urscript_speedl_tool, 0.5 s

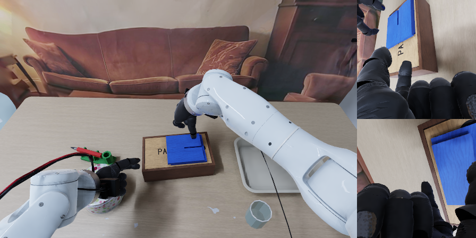R 44 552 480, 13 96 -24, 51 -27 -82, 60, tips -10 -113 197, -6 -186 201, -6 -136 119, 4 -134 105, 26 -135 103. L -127 530 323, 67 -1 74, -20 96 19, 28, tips 15 133 192, 18 173 189, -1 143 106, 14 142 90, 39 133 86. Camera 686, -1 73 69, 100 1 0

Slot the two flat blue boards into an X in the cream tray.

speedl(in_tool([0.000, -0.001, -0.001, 0.00, 0.00, 0.00]), a=5) # right
rq_move(87) # right
set_thumb([0.000, 0.000, 0.000]) # right
set_index([0.000, 0.000, 0.000]) # right
set_middle([0.000, 0.000, 0.000]) # right
set_ring([0.000, 0.000, 0.000]) # right
set_little([0.000, 0.000, 0.000]) # right
speedl(in_tool([0.197, 0.090, 0.107, -0.13, -0.87, -0.51]), a=5) # left
rq_move(174) # left
set_thumb([0.000, 0.000, 0.000]) # left
set_index([0.000, 0.000, 0.000]) # left
set_middle([0.000, 0.000, 0.000]) # left
set_ring([0.000, 0.000, 0.000]) # left
set_little([0.000, 0.000, 0.000]) # left
